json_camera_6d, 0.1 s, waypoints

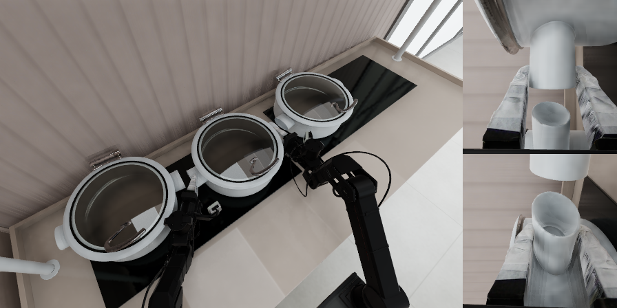R 185 -86 876, -55 -66 50, 4 58 81, 40. L -128 96 760, 11 -83 55, -1 55 83, 40. Camera 768, 0 -54 -84
{"right": {"position": [0.185, -0.086, 0.876], "rotation": [0.831, -0.474, 0.291, 0.044, 0.578, 0.815], "gripper": 0.040}, "left": {"position": [-0.128, 0.096, 0.760], "rotation": [0.994, 0.093, -0.054, -0.006, 0.551, 0.835], "gripper": 0.040}}

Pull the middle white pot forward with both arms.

{"right": {"position": [0.199, -0.073, 0.870], "rotation": [0.846, -0.455, 0.279, 0.048, 0.585, 0.809], "gripper": 0.000}, "left": {"position": [-0.118, 0.103, 0.755], "rotation": [0.992, 0.105, -0.067, -0.003, 0.559, 0.829], "gripper": 0.000}}
